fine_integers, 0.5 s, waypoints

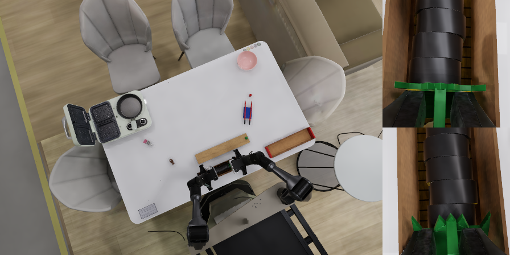R 282 -78 57, 2 51 -86, 100 -6 -1, 15. L 290 68 51, -3 -50 -86, -100 6 0, 15. Camera 401 135 1497, 13 -5 -99, -42 -91 -1
28165,-7774,5699,-19804,-18647,-5365,1507,29029,6841,5137,18561,-19776,4972,1524

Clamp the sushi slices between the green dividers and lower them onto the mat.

28301,-9384,9762,-19878,-18861,-5386,2640,29068,7772,9423,18595,-19847,4960,2624
